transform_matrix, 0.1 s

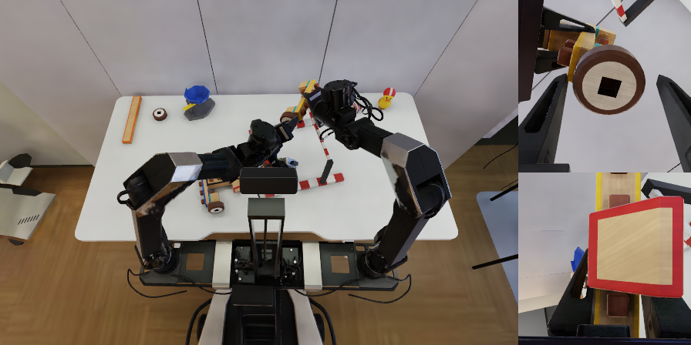R 423 -116 213, 82 36 -44, -28 -43 -86, 31. L 337 -50 208, 82 -50 -27, 17 67 -72, 68. Camera -173 1 859, 47 3 -88, 3 -100 -2
right matrix: 0.503 -0.275 0.819 0.423 -0.826 -0.432 0.362 -0.116 0.255 -0.859 -0.445 0.213; gripper: 0.031
left matrix: -0.547 0.169 0.820 0.337 -0.548 0.668 -0.503 -0.050 -0.633 -0.725 -0.273 0.208; gripper: 0.068

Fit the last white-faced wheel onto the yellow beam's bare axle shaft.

right gripper: 0.000
left matrix: -0.569 0.065 0.820 0.330 -0.629 0.608 -0.484 -0.006 -0.530 -0.791 -0.305 0.207; gripper: 0.069
